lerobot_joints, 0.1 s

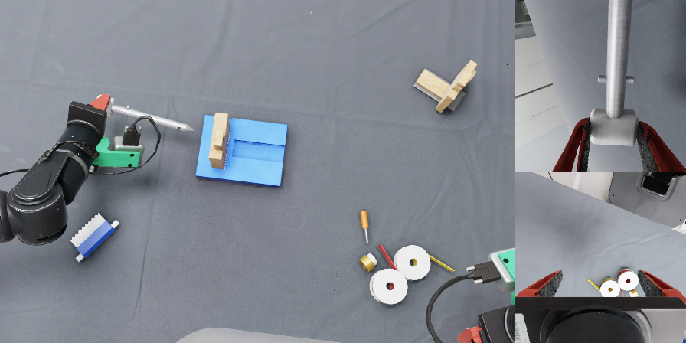R joints 39 119 -22 2 -90 78, 194 -266 194, -11 1 -99, -32 95 4, 98. L joints -7 121 -53 87 65 14, 471 307 94, 78 -6 -63, -60 23 -77, 31. Camera 206 41 921, 22 2 -97, 9 -100 0
{"right_j1.pos": 38.6, "right_j2.pos": 118.6, "right_j3.pos": -22.1, "right_j4.pos": 2.0, "right_j5.pos": -89.9, "right_j6.pos": 78.3, "right_grip.pos": 100, "left_j1.pos": -7.0, "left_j2.pos": 120.8, "left_j3.pos": -52.7, "left_j4.pos": 87.2, "left_j5.pos": 64.6, "left_j6.pos": 13.7, "left_grip.pos": 32}

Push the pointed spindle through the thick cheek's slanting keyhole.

{"right_j1.pos": 38.6, "right_j2.pos": 118.6, "right_j3.pos": -22.1, "right_j4.pos": 2.0, "right_j5.pos": -89.9, "right_j6.pos": 78.3, "right_grip.pos": 100, "left_j1.pos": -5.4, "left_j2.pos": 121.5, "left_j3.pos": -53.2, "left_j4.pos": 90.1, "left_j5.pos": 63.7, "left_j6.pos": 10.4, "left_grip.pos": 0}
